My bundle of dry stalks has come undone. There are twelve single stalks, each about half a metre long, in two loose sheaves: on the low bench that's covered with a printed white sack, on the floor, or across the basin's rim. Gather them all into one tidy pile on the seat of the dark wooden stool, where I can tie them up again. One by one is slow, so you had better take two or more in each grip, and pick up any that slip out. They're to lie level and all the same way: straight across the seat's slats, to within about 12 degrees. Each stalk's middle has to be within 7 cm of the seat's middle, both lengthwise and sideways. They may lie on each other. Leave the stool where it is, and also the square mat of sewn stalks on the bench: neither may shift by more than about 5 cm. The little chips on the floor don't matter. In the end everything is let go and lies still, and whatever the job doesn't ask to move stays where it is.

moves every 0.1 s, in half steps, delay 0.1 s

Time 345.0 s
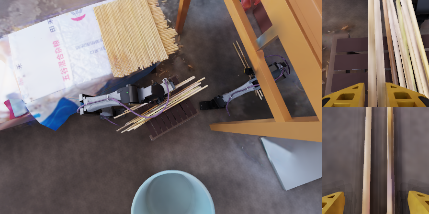C582 R685756368474576560593502538060 L516679295565568534546501411016

R497528503497506501500 L536548465498488504490
R493530501497504503500 L521546485499490502490
R490528502 L517550496499492502490
R490530502497504503500 L513542499500494504514
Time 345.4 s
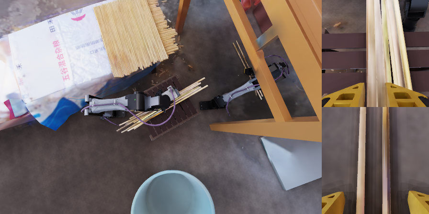C582 R686758368476576560593500537060 L520684289563569536548501412016

R488530502 L512522498499496502513
R488526502497504503460 L510508498500498500511
R488524502498504506460 L509510495
R488524502496504505460 L509512495
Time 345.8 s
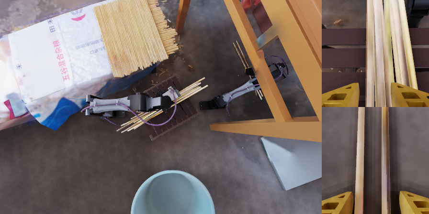C582 R687759368477576560593500536032 L521687290563569537550501413027

R487524499496504505479 L506512496
R487524499496502505485 L506512496
R487524499496502505485 L505512498
R487522499496502505485 L505510498
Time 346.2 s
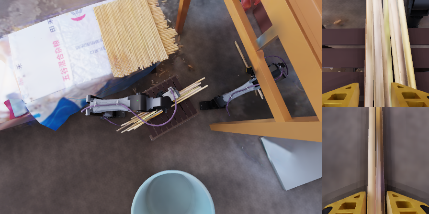C582 R687759369477576561593500536017 L521687289563569537550501413027

R487524499496502505490 L503486499
R487524499496502505490 L500460500
R488522497 L486426512502496494500
R488522497 L467408523504494495500
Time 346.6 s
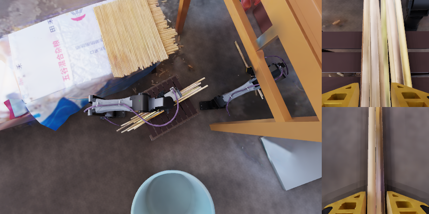C582 R687759369477576561594500535017 L523685289563568537550501413027

R488522497 L425420556505486498500
R488522497 L394434584504478502500
R486500496 L358454608504472506506
R486476498 L332448614503468503506
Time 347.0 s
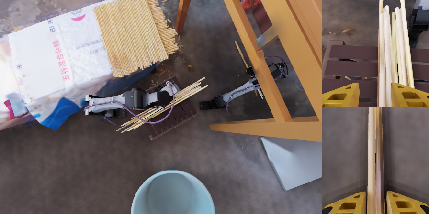C582 R687759369477576561594500535017 L518674296563565542556499417028

R475440498498498504490 L318448606504468502509
R465404501500498504490 L321454599504468502506
R426368502500490504490 L327466593505470504509
R398336505504484500490 L335476590504470506506
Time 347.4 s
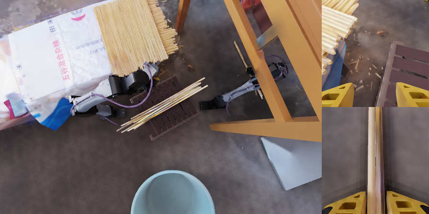C582 R684757369474576559593503536017 L493665316554562557573498432039

R367324501505480498490 L338482582501472507509
R343336491504476502490 L339482576502472505506
R332356478500474506490 L337482569503472503509
R328368470499474508490 L338484561504472502506
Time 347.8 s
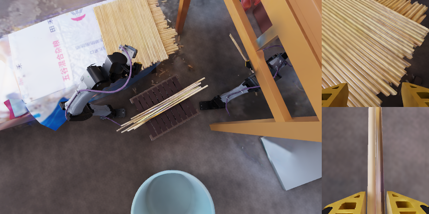C582 R667734371470576558588498547017 L468660335538560570588500452050

R329370459498474510490 L341484555506472500509
R328368455501474509490 L344486552507474499506
R330366449502474512490 L355484553510476498500
R330366445503476514490 L365476555514478497500
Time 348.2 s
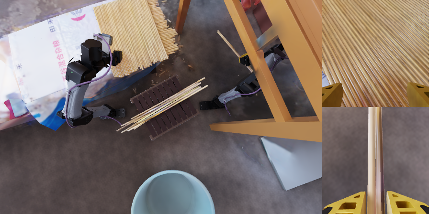C582 R643717369462576553579498561017 L439659349518559578597501477060

R331364443504476517490 L388474547516484498500
R333356444508476518490 L404474543518488499500
R332350441511474520490 L430480534515494500500
R330352434512472522490 L446484532513498499500
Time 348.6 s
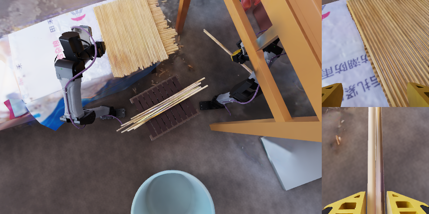C582 R619700364452574546569499573017 L417657357503555583600501496060

R329360427511470526490 L474488522509504499500
R329366423510468528490 L493494512506508500500
R325382417509460530490 L507496505504512500500
R323396414511456531490 L506494500504510500500
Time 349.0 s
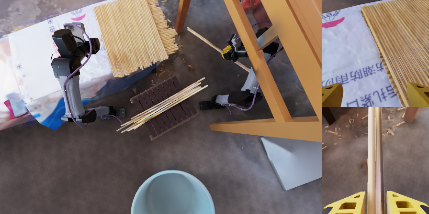C582 R593683358439568539552499585017 L411657361500553585600500500060

R321422409510448528490 L504494500504510500500
R323438410512444524490 L503494499504508502500
R331454413513442521490 L503494497504508502500
R336468415513444516490 L503494497
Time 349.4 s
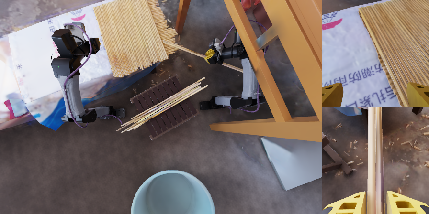C582 R563677345424563516522502598017 L412657361502552585600500497060

R347478409511448509490 L502494496
R354484409513452501490 L500494494
R366486406512458492490 L500492494
R373478400515464489490 L499494493
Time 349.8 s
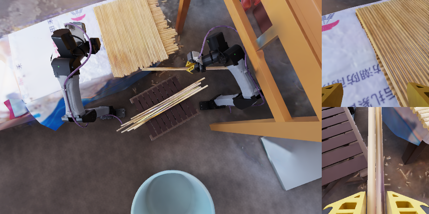C582 R537678327424563487485502599017 L412657362504552585600501495060

R389466387518468488490 L499494493
R402466375516472487490 L499494493
R424474371512480488490 L499496497
R441486370506486485490
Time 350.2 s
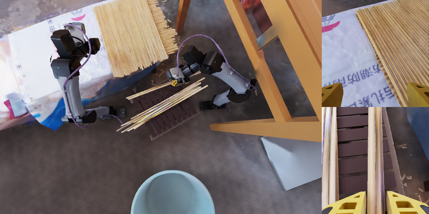C582 R515676305435571472459498591017 L412656361504551586600501495060

R461490384504492486490
R470488399501496492490
R484486424500502496490
R490484440498504499490
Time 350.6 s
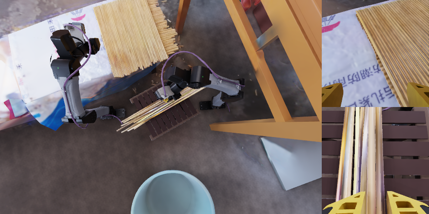C582 R506678283445576466448501586017 L412656360504551586600501495060

R497478471498506504490
R499474491500508506490
R500472504499508508490
R502472505501506509490
